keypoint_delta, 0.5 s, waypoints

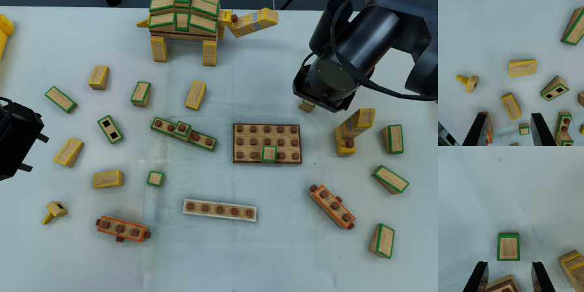R 222 557 283, 8 99 15, 88 0 -47, 47. L -331 471 130, 0 100 0, 36 0 93, 47. Camera 623, 1 96 29, 100 -1 0

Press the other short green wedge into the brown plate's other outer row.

R499540503497500502506500499 L500500500501500504498500496
